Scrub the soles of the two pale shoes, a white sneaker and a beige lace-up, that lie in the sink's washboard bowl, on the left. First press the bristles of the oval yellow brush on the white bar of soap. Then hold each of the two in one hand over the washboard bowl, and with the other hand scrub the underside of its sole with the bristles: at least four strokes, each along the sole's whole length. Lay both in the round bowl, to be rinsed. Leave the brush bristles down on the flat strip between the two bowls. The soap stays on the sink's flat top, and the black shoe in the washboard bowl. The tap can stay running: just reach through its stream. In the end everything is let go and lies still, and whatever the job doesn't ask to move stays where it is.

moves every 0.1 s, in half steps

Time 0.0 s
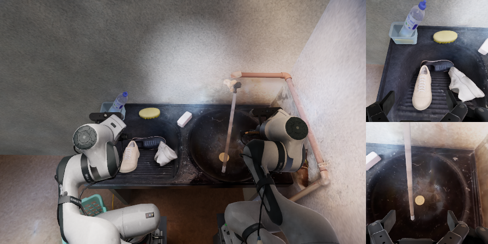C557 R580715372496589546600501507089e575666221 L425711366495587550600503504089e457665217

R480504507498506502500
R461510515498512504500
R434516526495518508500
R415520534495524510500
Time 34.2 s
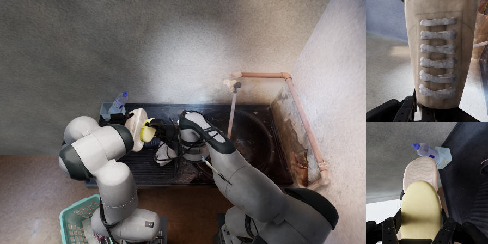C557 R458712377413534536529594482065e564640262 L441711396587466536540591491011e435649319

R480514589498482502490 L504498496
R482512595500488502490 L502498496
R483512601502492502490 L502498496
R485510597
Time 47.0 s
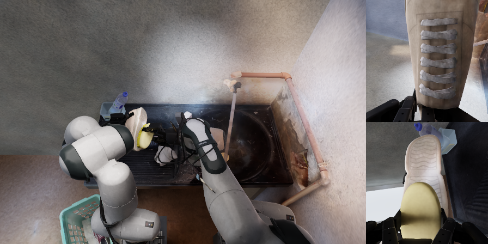C557 R456711371408530524526595483065e550647250 L441711397587466537540591491011e435649320

R505524629500498502490 L505494490
R498522618 L503496490
R496522616502500500490 L503496492
R494522616506506498490 L501498492
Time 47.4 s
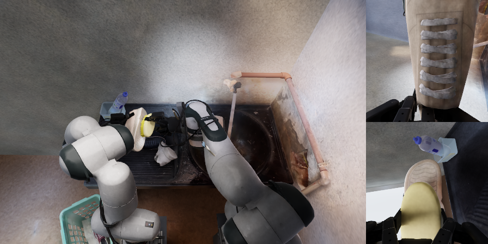C557 R456713386407529522525595481065e550641270 L441711397587465536540591491011e435649320

R496522612506510496490 L500498494
R496524614508514497490 L500498496
R498526614508516495490 L498496498
R501526610508516495490 L498496498
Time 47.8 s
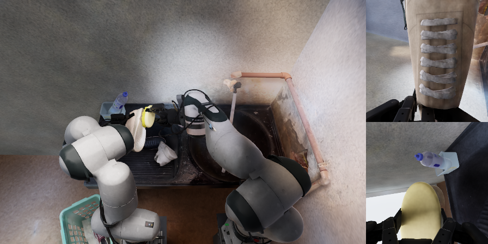C557 R456715400408529527525595482065e554639286 L441711396587465536540591490011e435649320

R494528612504506496490 L498496498
R490528612502496498490
R489528605500492500490
R479530609500492502490
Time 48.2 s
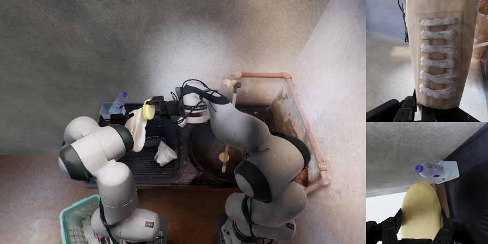C557 R454717412408530524527595483065e561640305 L441711396587465536540591491011e435648319

R467534608498490502490
R464534594498492502490
R489520551494484504490
R517506509492474505490
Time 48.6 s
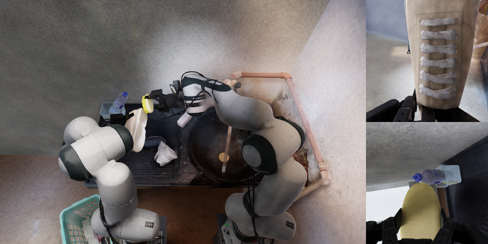C557 R452720422406529516526595483065e568646323 L441711396587465536540591491011e435648319

R530492466490468505490
R536480440490466505490
R527480422492468503490
R520482407492468501490
